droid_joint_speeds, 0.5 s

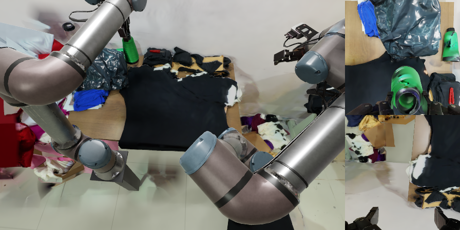R joints 45 -127 110 -94 -70 -42, 371 -405 428, 48 0 -88, -1 100 -1, 87. L joints 70 -83 78 -85 -89 71, 556 294 359, 0 0 -100, 100 0 0, 47. Camera -197 22 961, 48 2 -88, 7 -100 2

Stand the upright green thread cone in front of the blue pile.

[0.00, 0.00, 0.00, 0.00, 0.00, 0.00, 0.00, 0.00, 0.00, 0.00, 0.00, 0.00, 0.00, 0.92]
